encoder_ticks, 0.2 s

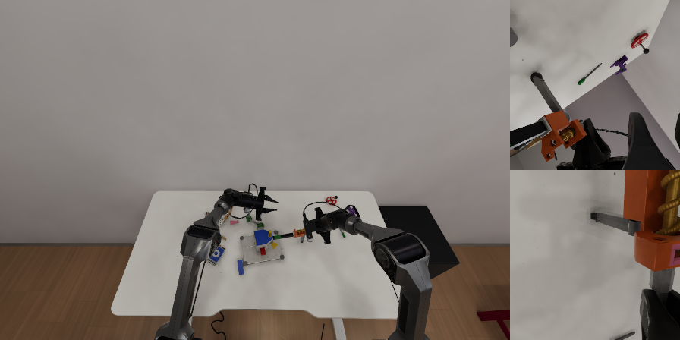R joints 18 118 -69 -1 23 -84, 424 -171 116, 34 9 -93, 92 18 35, 8. L joints -13 148 -115 -72 57 -33, 514 8 150, 15 -86 -48, 82 -16 55, 26. Camera -49 76 1019, 67 2 -75, 1 -100 -2
2248,3385,1258,2041,2304,1089,8,1906,3727,741,1229,2692,1675,26

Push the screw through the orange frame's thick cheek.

2257,3391,1252,2034,2313,1106,1,1906,3727,741,1229,2692,1675,26
